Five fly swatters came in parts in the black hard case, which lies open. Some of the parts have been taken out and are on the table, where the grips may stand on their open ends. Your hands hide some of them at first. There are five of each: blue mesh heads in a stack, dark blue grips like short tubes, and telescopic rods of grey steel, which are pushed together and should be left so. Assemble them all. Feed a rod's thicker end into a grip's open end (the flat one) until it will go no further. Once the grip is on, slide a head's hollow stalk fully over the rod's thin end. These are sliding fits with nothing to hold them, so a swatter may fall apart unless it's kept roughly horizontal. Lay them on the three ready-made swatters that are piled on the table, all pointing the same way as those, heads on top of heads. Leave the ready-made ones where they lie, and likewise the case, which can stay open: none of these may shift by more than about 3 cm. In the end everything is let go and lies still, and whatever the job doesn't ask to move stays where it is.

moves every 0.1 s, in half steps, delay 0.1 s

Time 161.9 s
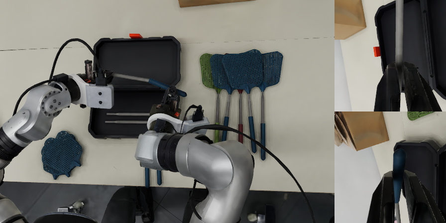C573 R469678309513550586477585453012e497623261 L436678318550573547480563425007e381644259

L513502513500524500494
L511502511500520500494
L509502510500518500494
L505502512500516502494
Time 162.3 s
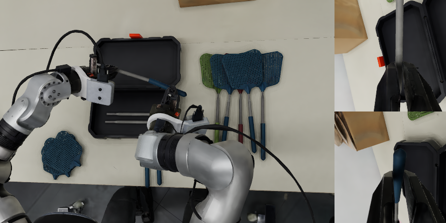C573 R469678309513550586477585453012e497623261 L439678321556572540470563428007e384645262

L505500512500514502494
L502500508500508502494
L498500504
L496500500
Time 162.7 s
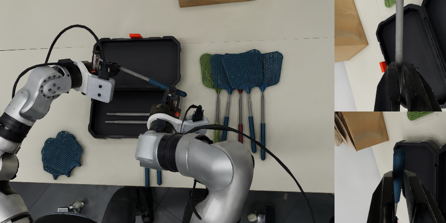C573 R469679309513550585477585453012e497623261 L440678322559573536465563431007e386646263

L496500500
L496500500
L494500502
L496500502
hold
L516500491
L533500484
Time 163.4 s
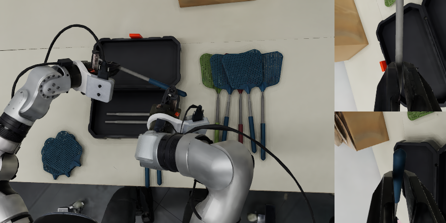C573 R469678309513550586477585453012e497623261 L440678322558573536465563431007e386645263

L551502475
L559502473
L563502471
L563502471
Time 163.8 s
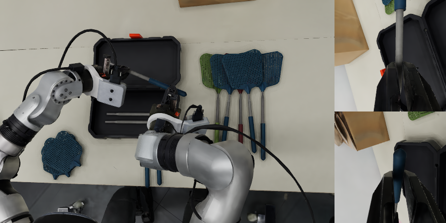C573 R469678309513550586477586454012e497623261 L447678319557573537465563431007e388645264

L551504475
L539502480
L529502484
L527502487
